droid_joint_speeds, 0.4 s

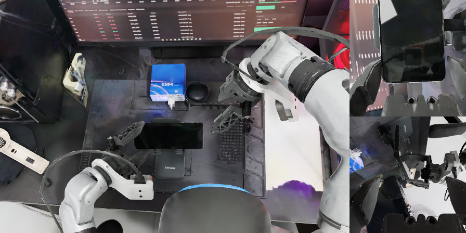R joints -124 -35 127 22 -74 -29 -67, 271 10 221, -26 56 -79, -91 12 39, 83. L joints 14 32 28 -17 28 -43 -50, 251 175 120, 76 -54 -35, -40 3 -92, 83. Camera 2 8 856, 38 12 -92, 5 -99 -11

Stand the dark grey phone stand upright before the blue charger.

[0.00, 0.00, 0.00, 0.00, 0.00, 0.00, 0.00, 0.00, 0.01, 0.00, 0.00, 0.00, 0.00, 0.00, 0.01, 0.00]
